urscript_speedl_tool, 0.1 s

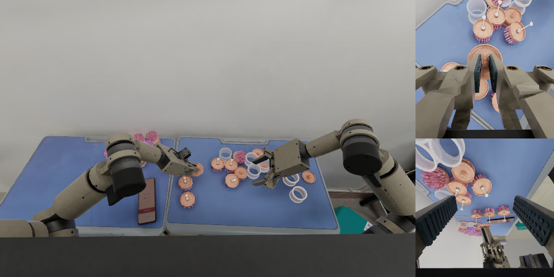R 155 595 303, -56 82 9, -14 2 -99, 71. L -47 610 329, 45 85 28, 61 -6 -79, 10. Base. Head 0 53. Camera 721, 0 80 60, 100 0 0

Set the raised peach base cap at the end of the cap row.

speedl(in_tool([-0.056, 0.015, 0.019, -0.03, 0.02, -0.09]), a=5) # right
rq_move(13) # right
speedl(in_tool([0.017, 0.053, 0.021, -0.21, 0.04, 0.33]), a=5) # left
rq_move(255) # left
set_base([0.000, 0.000, 0.00])
set_head([0.00, 0.00])
